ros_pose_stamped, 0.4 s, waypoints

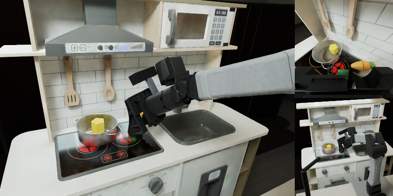R 441 94 39, 70 43 -57, 53 -85 1, 63. Camera -23 300 355, 82 -41 -39, -43 -90 5
pose: {position: {x: 0.4413, y: 0.0944, z: 0.0387}, orientation: {x: -0.852, y: -0.247, z: -0.445, w: 0.125}}
gripper: {position: 0.0632}

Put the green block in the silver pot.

pose: {position: {x: 0.4444, y: 0.0978, z: 0.0269}, orientation: {x: -0.862, y: -0.237, z: -0.430, w: 0.126}}
gripper: {position: 0.0629}
